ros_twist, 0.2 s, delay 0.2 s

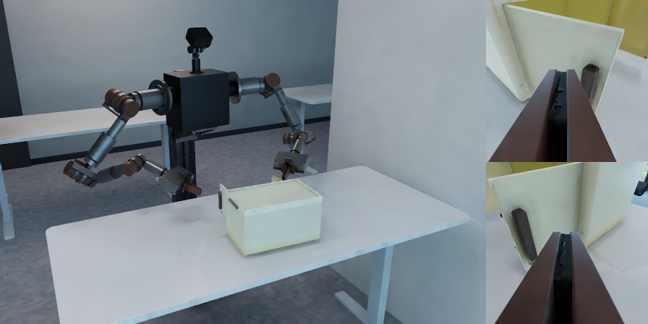R 632 -336 144, 80 49 -34, 52 -85 0, 0. L 723 47 146, 49 -80 -34, -85 -53 0, 0. Base. Camera 2073 -1151 869, -76 55 -34, 59 81 0

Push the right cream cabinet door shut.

right_twist: {linear: {x: 0.000, y: 0.000, z: 0.000}, angular: {x: 0.00, y: 0.00, z: 0.00}}
right_gripper: {position: 0.000}
left_twist: {linear: {x: 0.000, y: 0.000, z: 0.000}, angular: {x: 0.00, y: 0.00, z: 0.00}}
left_gripper: {position: 0.000}
cmd_vel: {linear: {x: 0.050, y: 0.000}, angular: {z: 0.02}}
